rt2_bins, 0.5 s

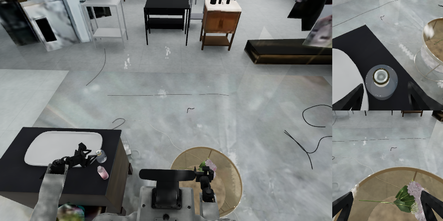R 442 -231 290, 94 2 -35, 2 -100 -2, 89. L 439 481 451, 67 -49 -56, -58 -81 1, 58. Camera -64 -2 1464, 66 2 -75, 4 -100 0

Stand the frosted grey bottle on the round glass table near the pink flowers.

0 128 128 128 128 128 128 2 149 114 95 133 133 128 94
